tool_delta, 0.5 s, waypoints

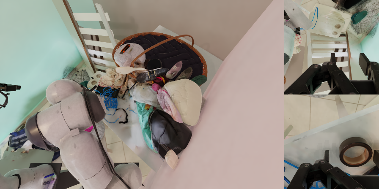R -379 956 413, 22 97 10, -40 0 92, 76. L -642 569 323, 7 88 47, -99 0 15, 45. Camera 975, 0 90 44, 100 0 0

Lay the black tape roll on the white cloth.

R502506504500500500499 L500500500500500500499
